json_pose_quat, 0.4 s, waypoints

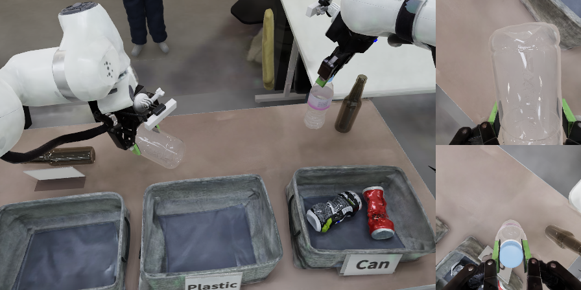R 633 -332 257, 22 17 -96, 62 -79 0, 33. L 606 107 132, -6 -19 -98, -77 64 -8, 75. Camera 35 13 748, 65 -9 -75, -14 -99 0
{"right": {"position": [0.633, -0.332, 0.257], "rotation": [0.047, -0.936, -0.323, -0.133], "gripper": 0.033}, "left": {"position": [0.606, 0.107, 0.132], "rotation": [0.070, 0.419, -0.902, 0.075], "gripper": 0.075}}

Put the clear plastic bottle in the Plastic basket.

{"right": {"position": [0.634, -0.332, 0.257], "gripper": 0.000}, "left": {"position": [0.590, 0.095, 0.150], "rotation": [0.066, 0.427, -0.899, 0.074], "gripper": 0.034}}
